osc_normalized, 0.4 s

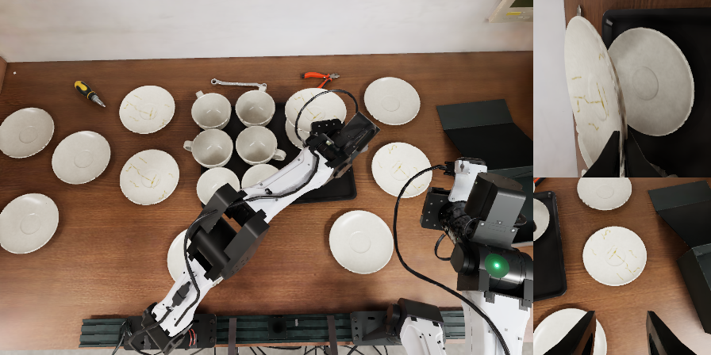R 242 -305 241, 65 -15 -75, -18 -98 4, 35. L 448 -104 112, 71 5 -71, -70 -11 -71, 4. Camera 31 24 920, 35 1 -94, -2 -100 -1

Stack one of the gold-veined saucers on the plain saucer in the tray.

[0.000, 0.000, 0.000, 0.000, 0.000, 0.000, 0.25, -0.006, 0.000, -0.074, 0.013, 0.027, -0.004, 1.00]
